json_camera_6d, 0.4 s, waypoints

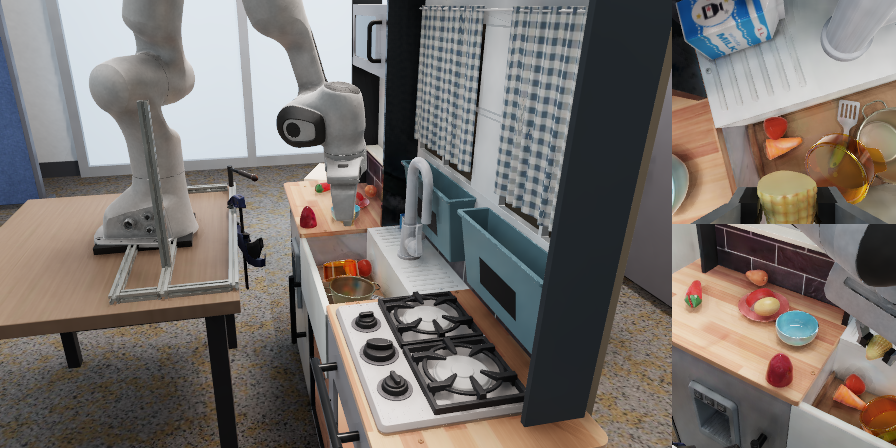R 27 -18 1156, 6 88 47, -9 47 -88, 30. Camera 494, -1 -92 -39
{"arm": {"position": [0.027, -0.018, 1.156], "rotation": [0.995, -0.010, -0.103, -0.086, 0.472, -0.877], "gripper": 0.030}}

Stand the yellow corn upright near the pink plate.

{"arm": {"position": [-0.005, -0.057, 1.210], "rotation": [0.875, 0.365, -0.319, -0.483, 0.602, -0.636], "gripper": 0.027}}
